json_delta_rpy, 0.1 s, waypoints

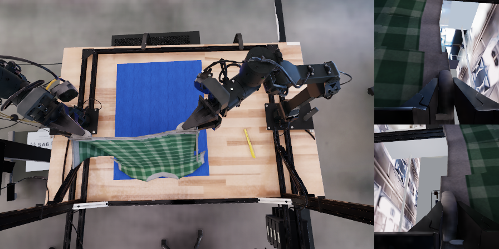R -161 -28 542, -58 81 2, -7 -3 -100, 12. L -170 208 540, -55 -83 1, 5 -3 100, 12. Camera -273 -29 1014, 24 0 -97, -2 -100 -1

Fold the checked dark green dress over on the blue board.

{"right": {"position": {"x": -0.6, "y": 0.5, "z": 0.0}, "rotation": {"roll": 0.1, "pitch": 0.2, "yaw": 0.1}, "grip": 0.00}, "left": {"position": {"x": 0.0, "y": 0.1, "z": -1.6}, "rotation": {"roll": -0.5, "pitch": 0.9, "yaw": 0.1}, "grip": 0.00}}
